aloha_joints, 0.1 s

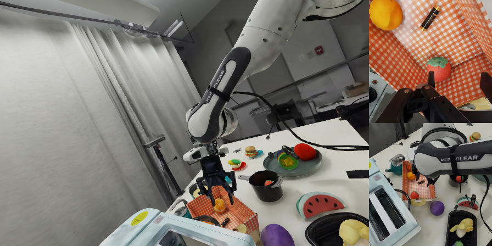R joints -11 31 16 -99 8 131 -111, 670 80 133, 1 24 -97, -94 -32 -9, 61. Camera 343 449 469, 66 -75 -6, -69 -58 -44
[-0.198, 0.536, 0.283, -1.731, 0.133, 2.280, -1.943, 0.69]

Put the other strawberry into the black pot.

[-0.212, 0.599, 0.319, -1.661, 0.157, 2.243, -2.026, 0.69]
